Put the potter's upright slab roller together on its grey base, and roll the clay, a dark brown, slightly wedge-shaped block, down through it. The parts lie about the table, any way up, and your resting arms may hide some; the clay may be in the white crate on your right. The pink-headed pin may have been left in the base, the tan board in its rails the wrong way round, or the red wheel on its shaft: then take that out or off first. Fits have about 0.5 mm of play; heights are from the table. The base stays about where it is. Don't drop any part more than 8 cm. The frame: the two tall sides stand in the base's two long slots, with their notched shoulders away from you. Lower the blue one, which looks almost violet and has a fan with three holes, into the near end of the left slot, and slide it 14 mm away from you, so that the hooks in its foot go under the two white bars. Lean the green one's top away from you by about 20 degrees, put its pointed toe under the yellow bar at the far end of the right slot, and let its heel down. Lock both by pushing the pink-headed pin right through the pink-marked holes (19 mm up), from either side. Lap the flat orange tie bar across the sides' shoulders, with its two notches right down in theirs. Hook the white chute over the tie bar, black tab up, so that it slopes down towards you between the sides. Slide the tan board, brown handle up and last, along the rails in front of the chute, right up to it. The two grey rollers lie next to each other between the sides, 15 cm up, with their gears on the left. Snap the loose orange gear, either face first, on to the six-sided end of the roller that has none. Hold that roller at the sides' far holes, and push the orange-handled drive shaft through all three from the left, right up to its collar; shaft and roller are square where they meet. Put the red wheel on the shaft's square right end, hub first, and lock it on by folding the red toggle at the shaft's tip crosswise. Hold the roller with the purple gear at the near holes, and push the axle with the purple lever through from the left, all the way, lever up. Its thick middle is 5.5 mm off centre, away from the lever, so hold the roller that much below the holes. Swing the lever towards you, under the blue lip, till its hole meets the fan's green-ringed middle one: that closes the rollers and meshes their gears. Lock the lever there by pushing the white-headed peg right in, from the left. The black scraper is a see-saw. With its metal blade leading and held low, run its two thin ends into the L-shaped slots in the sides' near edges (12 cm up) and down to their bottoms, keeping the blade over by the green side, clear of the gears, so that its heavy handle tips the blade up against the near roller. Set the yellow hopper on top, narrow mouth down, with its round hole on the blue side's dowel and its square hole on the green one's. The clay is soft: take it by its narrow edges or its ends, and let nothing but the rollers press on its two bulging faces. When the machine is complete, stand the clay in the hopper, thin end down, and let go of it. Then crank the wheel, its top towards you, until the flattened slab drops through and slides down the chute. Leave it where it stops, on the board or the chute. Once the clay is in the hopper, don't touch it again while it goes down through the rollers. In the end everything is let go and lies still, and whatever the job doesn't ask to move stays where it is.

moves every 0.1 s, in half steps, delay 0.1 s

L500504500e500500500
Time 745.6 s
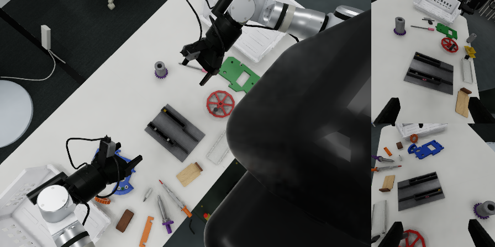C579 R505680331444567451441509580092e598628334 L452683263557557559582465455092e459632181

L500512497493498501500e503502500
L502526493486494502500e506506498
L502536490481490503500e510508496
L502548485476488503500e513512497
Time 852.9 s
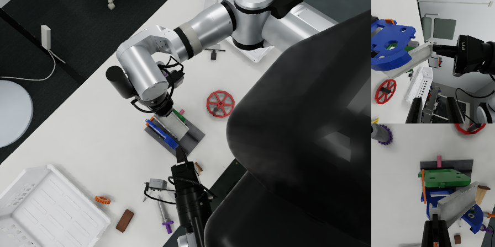C579 R475673299502600497576497435008e534602329 L495663263478528593482405524033e522626143

R496498501
hold
hold
hold
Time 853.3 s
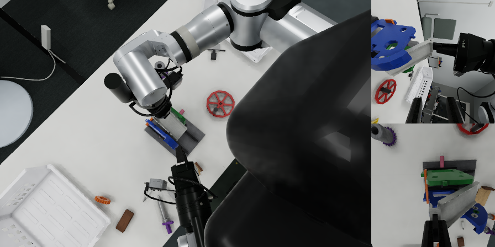C579 R474673299501600500576499435008e532601328 L495663263478528593482405524033e522626143

R497512503
R496524504
R497524503
R497524503
R494526502
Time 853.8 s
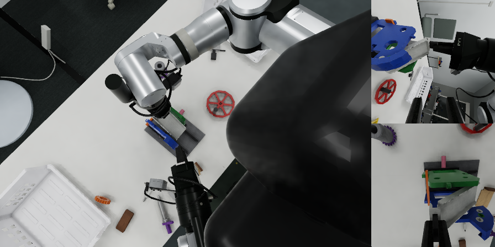C579 R473676300500600500576500435008e532603327 L495663263478528593482405524033e522626143

R499522501
R499522501
R496528504
R497524503
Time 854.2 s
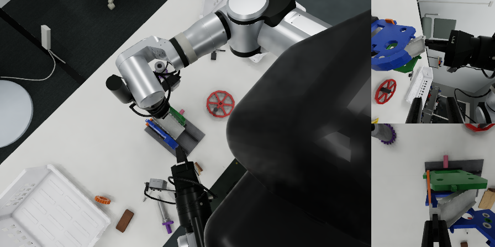C579 R472681301500600500576500435008e531605326 L495663263478528593482405524033e522626143

R499522501
R497524503
R498524504
R499522501
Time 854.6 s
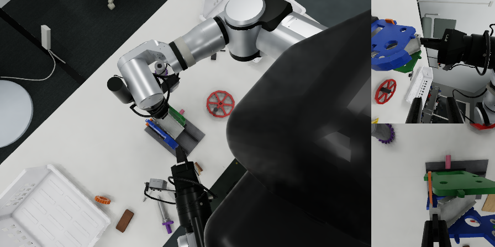C579 R471685301500600500576500435008e531607324 L495663263478528593482405524033e522626143

R499520501501500501493
R499520501
R499518501
R499516501
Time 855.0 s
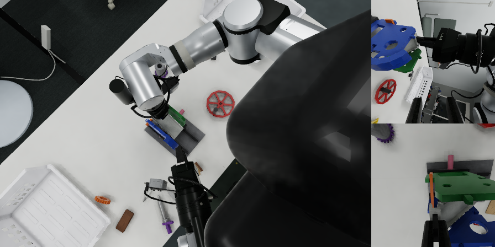C579 R471688302500600501576501435008e531609323 L495663263478528593482405524033e522626143

R499514501
R499514501
R499514501
R500512500
